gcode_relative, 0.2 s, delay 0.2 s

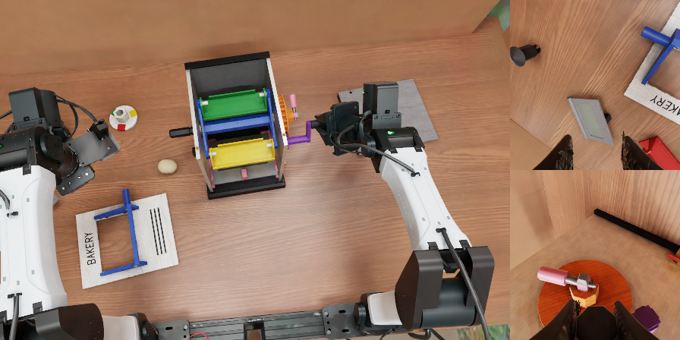R 421 -182 193, 55 46 -70, -77 -5 -64, 18. L 342 334 251, 26 22 -94, -81 -48 -34, 31. Camera 54 -9 947, 34 -2 -94, -9 -100 -1

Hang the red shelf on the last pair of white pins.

T1 G91 G1 X0.0 Y0.0 Z0.0 A0.0 B0.0 C0.0 S12.7
T2 G91 G1 X-6.1 Y14.9 Z-6.6 A-0.4 B0.9 C1.9 S32.2
